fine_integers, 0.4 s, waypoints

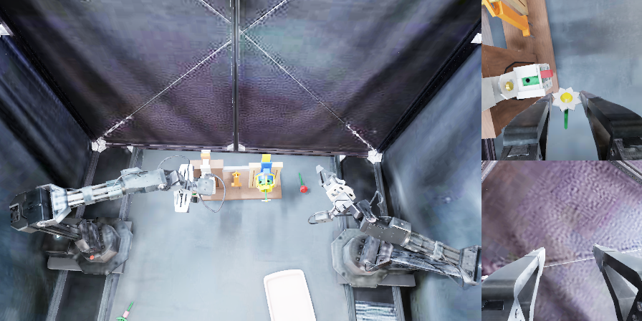R 211 -288 298, 83 47 -30, -5 60 80, 51. L 152 113 207, 16 -40 -90, -98 3 -18, 29. Camera -240 -37 1267, 44 1 -90, 4 -100 1
21111,-28813,29790,4843,19498,10097,5118,15157,11319,20661,19908,-21233,6165,2877

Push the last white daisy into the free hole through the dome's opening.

21111,-28813,29790,4843,19498,10097,5132,11888,4010,23203,12208,-26735,8269,0
